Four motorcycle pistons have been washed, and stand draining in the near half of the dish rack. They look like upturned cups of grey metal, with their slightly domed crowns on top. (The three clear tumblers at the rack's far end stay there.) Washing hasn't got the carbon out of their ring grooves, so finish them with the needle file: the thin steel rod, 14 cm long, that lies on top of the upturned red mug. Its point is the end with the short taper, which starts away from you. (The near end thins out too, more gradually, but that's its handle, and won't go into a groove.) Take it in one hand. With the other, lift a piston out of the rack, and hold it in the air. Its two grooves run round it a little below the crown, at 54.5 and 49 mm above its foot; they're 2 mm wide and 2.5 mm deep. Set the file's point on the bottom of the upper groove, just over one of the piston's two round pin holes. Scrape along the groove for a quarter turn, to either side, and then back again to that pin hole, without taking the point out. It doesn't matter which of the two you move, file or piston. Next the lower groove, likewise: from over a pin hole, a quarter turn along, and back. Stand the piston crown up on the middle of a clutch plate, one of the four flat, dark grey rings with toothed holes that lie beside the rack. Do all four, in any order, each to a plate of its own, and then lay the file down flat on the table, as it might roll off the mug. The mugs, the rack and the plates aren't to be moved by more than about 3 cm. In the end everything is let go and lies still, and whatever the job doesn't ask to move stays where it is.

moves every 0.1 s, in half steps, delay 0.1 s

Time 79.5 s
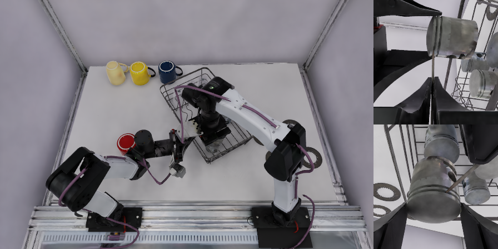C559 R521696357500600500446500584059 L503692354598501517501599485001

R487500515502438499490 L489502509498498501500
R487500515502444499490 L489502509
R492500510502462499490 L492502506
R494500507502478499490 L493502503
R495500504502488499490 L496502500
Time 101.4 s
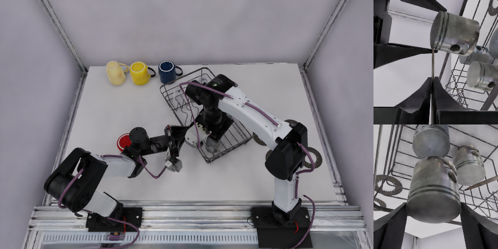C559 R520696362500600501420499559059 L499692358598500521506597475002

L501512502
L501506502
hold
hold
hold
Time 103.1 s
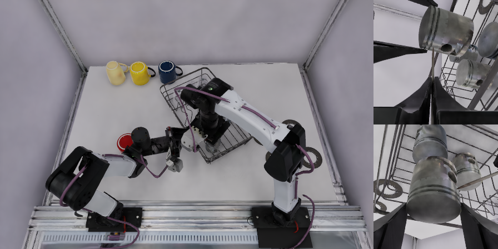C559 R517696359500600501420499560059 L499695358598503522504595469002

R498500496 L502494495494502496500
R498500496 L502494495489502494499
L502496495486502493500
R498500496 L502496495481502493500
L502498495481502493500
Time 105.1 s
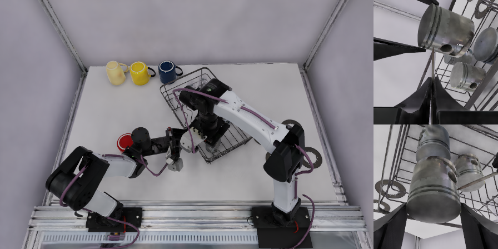C559 R517696357501600501420501561059 L499696358598503521506592462002

L501494497
L501494497
L501494497
L501494497
L501494497
L501494497
L501494497
L501494497
L501494497
L501496497
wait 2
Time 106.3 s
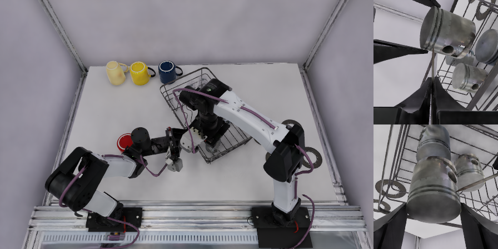C559 R517696357502600501420501561059 L500695357598502521506593463002

hold
R500500500 L501500502504500500500
R501500502 L501498502510500502500
L501496502514500502499
L501496502519500503499
R504500498 L500496504520498504499
R504500498 L500496504520498504500
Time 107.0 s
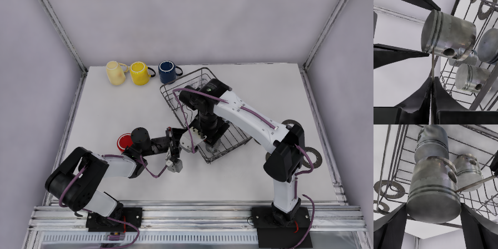C559 R517696358501600501420500561059 L500694357598502520505595468002

R504500498 L500496504514498502500
R503500497499502498490 L502496504512498501500
R503500497 L501500502495498498500
L501504502483498497500
L501504502483498497500
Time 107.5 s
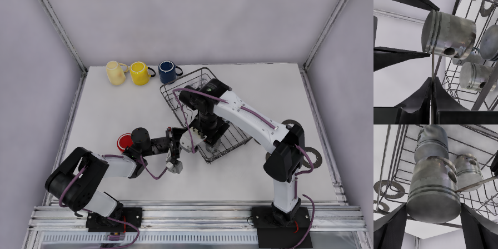C559 R517696358501600501420500561059 L500694357598502520503596472001

L501504502485498496500
L501502502490498498500
L500502504493498499500
L500502504495498498500
L500502504495498498500
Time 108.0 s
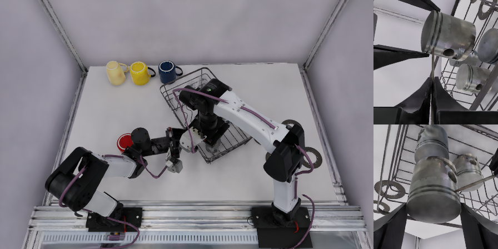C559 R517696358501600501421500561059 L500694357598502520505595468001

L500502504
L500502504
L500502504
L500502504
hold
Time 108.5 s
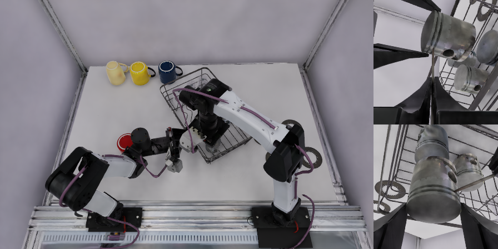C559 R517696358501600501421500561059 L500694357598501520505594466001

hold
hold
hold
R501500497498508501490 L500502500496498502500
R503500497499516503490 L500504500494498501500
R506500493499528503490 L503504497494500501500
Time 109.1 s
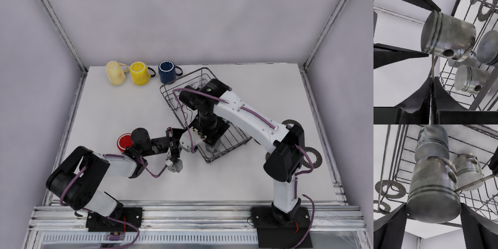C559 R517696358501600501422500562059 L500695357598501520506594466001

R507500490499538503490 L504504494494502501500
R509500487498548501490 L507504490494502501500
R511500486498556501490 L508502490496504500500
R510500484498560501490 L509502487496504502500
R510500484501562502490 L509502487
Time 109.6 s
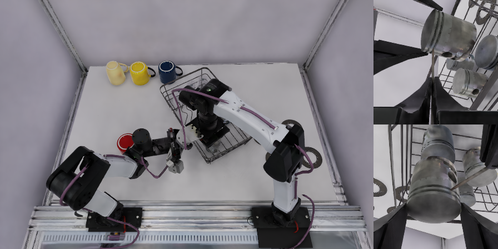C559 R519696356501600501438500578059 L501695355598501518506593464001

R510500484501564502490 L509502487496504502500
R510500484501566502490 L509502487
R510500484498564501490 L509502485496506502500
R510500484498564501490 L509502485496506502500
R511500486498564501490 L507502486496506502500
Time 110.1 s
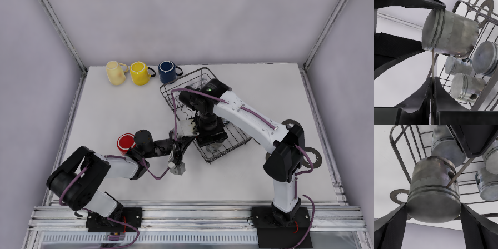C559 R520696353501600500470500595059 L503695354599501517505593464001

R510500489500564500490 L509502485496506502500
R508500490500564500490 L509502485496506502500
R509500491500564500490 L509502485496506502500
R510500493501564502490 L507502486496506502500
R510500498501564502490 L507502486496506502500
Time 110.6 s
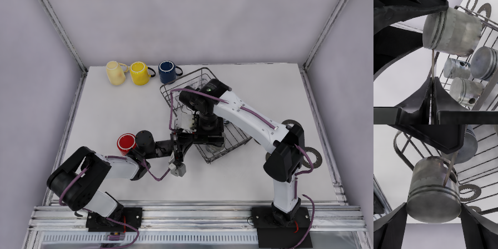C559 R521696349501600500504500600059 L504695352599501515504593464002

R511500500501564502490 L507502486496506502500
R509500500501562502490 L507502486496506502500
R507500501501562502490 L505502487498506501500
R507500501501562502490 L506502489498506501500
R508500503501562502490 L504502489498506501500
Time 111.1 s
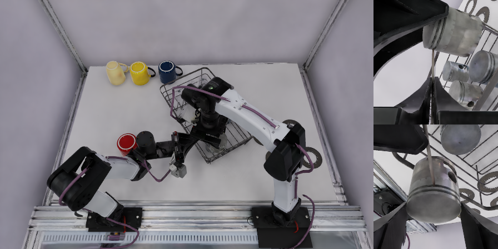C559 R522696348501600500537500593059 L505695351599501514504593464002

R507500506501562502490 L504502489498506501500
R507500506501562502490 L504502489
R507500506501560502490 L504502489
R508500507501554502490 L504502489
R506500508500548500490 L502502490
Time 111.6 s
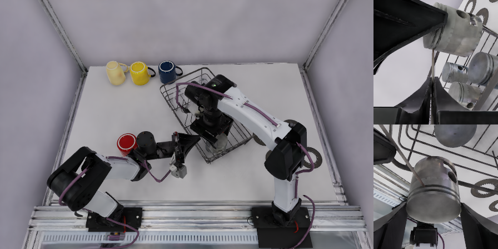C559 R523696347501600500566500576059 L506695351599501513504593464001

R509500509500532500490 L503502492
R509500509500518500490 L503502492
R507500510502508499490 L501502493
R507500510 L500502496
R506500508 L500502496
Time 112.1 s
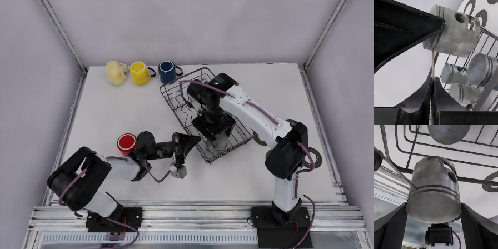C559 R523696347501600499575500566059 L506695350599501512503593463001

R504500509
R504500509
R504500509
R501500508
R501500506
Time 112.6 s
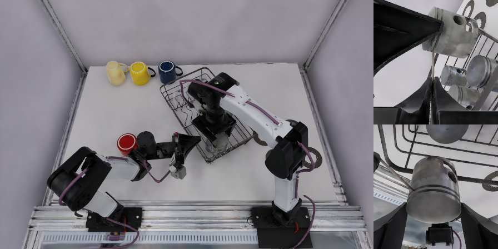C559 R524696348501600499576500565059 L506695349599501510503593463002

hold
L497502503
L498500505
L499502503
L499502503
L499500503
L499500503
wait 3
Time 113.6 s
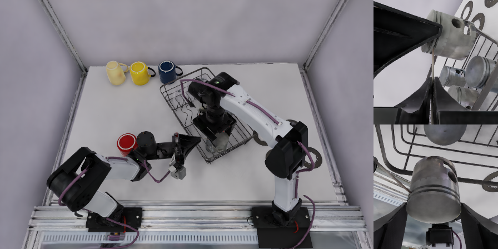C559 R524696348501600500576499564059 L506695349599502510502593463002

R500498500501502502490
R500498500501506502490 L498502501498500501500
R500498500501510502490
R500498500499512503490
R499498498498512501490
R501498497498512501490
R500498496498510501490
